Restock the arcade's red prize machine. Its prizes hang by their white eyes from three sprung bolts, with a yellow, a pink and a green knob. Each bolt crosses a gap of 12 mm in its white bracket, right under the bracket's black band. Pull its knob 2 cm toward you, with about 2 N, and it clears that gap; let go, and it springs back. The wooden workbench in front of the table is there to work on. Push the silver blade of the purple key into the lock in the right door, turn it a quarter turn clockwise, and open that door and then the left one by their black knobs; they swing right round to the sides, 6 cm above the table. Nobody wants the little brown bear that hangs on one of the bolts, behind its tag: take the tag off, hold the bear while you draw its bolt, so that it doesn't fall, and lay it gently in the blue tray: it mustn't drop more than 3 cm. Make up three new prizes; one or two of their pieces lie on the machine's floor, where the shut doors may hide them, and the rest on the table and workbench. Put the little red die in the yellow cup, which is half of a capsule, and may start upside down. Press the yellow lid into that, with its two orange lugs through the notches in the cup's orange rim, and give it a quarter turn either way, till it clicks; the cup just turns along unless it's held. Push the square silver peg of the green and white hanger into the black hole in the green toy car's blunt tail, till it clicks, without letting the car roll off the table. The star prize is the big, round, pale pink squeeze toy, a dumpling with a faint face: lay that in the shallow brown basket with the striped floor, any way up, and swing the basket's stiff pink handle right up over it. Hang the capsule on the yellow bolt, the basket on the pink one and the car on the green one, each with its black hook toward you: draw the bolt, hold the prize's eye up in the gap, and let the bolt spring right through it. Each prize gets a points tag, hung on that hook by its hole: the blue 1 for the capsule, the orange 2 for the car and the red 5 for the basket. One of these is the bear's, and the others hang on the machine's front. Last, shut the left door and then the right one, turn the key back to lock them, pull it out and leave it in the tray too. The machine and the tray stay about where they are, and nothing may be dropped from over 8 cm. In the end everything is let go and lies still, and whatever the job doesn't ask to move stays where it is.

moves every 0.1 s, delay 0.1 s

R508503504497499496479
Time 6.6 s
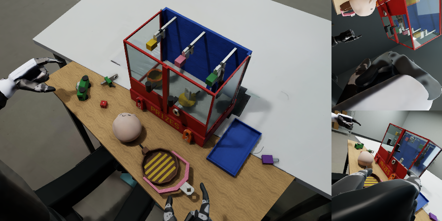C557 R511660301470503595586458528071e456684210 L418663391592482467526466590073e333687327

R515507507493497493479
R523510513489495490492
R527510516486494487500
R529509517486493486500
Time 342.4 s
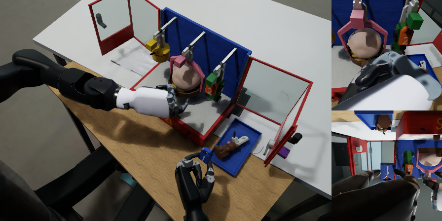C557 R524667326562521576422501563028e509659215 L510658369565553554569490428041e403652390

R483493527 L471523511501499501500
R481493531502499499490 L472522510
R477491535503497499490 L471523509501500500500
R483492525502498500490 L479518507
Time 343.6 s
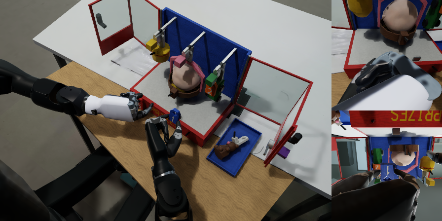C557 R505665355560519577421500561028e509669243 L484676378566549557569491428042e375662389

R484490524 L481521505e478516487
R482492528 L480524506
R477492533500499499490e500495539 L478530508500498501500
R482492524e505491529 L483522507
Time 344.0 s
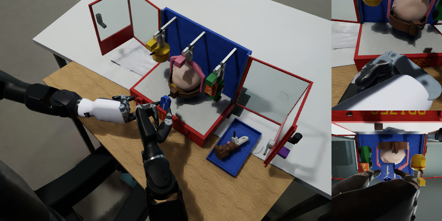C557 R498663365560519578421500561028e508669254 L478682380566548558569492428042e367666386

R483490524 L490520505e488515485
R482489528501501499490 L494518504499500502500e492517483
R476490533 L494524504498499502500
R480491523e501489530 L496518500
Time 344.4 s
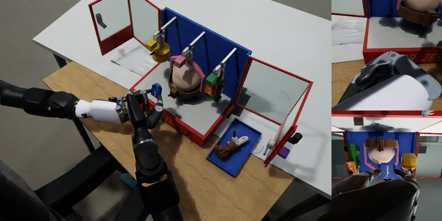C557 R492661374561518577421501562028e508667265 L474689383564548560570494429042e363670382

R482491524500500500490e503484531 L498509499
R484490529 L500502498e497510489
R482488531500500498490 Le497511488
R482491523 L499503497
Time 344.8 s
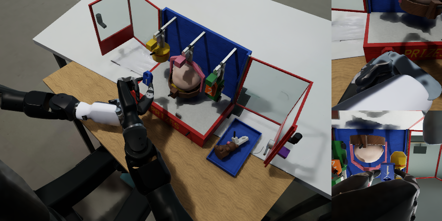C557 R486659384561518577422502562028e507664277 L473691384564548560570494429042e362673379

R491492520500500500490e500484524 L499503497
R499494519e503481521
R503492518500501498490
R503493513 Le498508491
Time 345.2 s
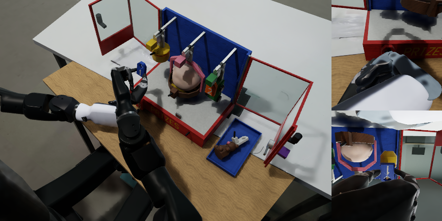C557 R483658391561519577422503562028e506660285 L473692383564549559571494429042e362674378

R502495510 Le499508490
R504497508
R505497508e504489507
R505497507e504489507
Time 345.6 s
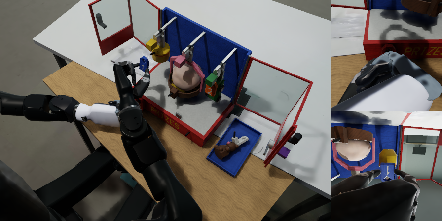C557 R484657395562519576422504562028e506658288 L473693383564549560571494430042e362676376

R506496507
R507496507
R504497505
R502497502 Le500504495
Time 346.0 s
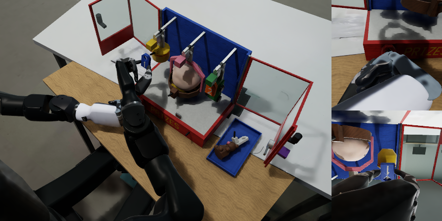C557 R485657397562519576422504562028e507655290 L473693383564549560571494430042e362676375

R500498501 Le500504495
hold
hold
R501498501
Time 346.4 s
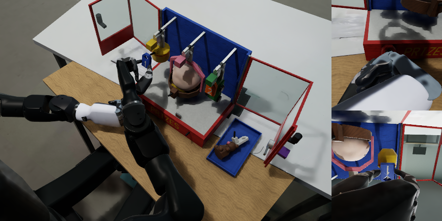C557 R486657397562519576422504562028e507655290 L473693383564549560571494430042e361677374

hold
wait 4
R502500502
R505499505
R507501507
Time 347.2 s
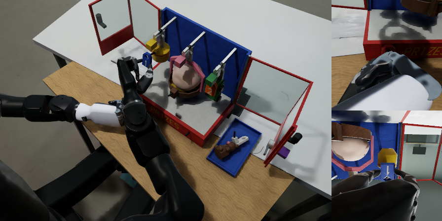C557 R486656398562519576422504562028e507654291 L473693383564549560571494429042e361677374

R505502507
R502502505
R502501504
R503502505
